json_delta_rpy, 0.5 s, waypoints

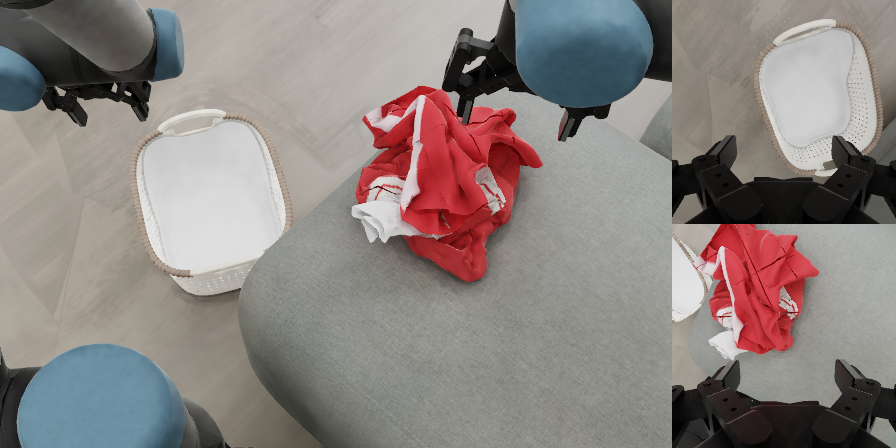R 446 177 232, 0 0 -100, 50 -86 0, 85. L 275 691 -52, 12 -11 -99, 66 -74 16, 85. Camera 10 -2 812, 36 34 -87, 69 -73 0

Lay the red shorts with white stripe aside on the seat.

{"right": {"position": {"x": 12.8, "y": 54.6, "z": -74.0}, "rotation": {"roll": -0.1, "pitch": 0.0, "yaw": 8.7}}, "left": {"position": {"x": -0.4, "y": 36.9, "z": -139.4}, "rotation": {"roll": -1.5, "pitch": 0.1, "yaw": 10.9}}}
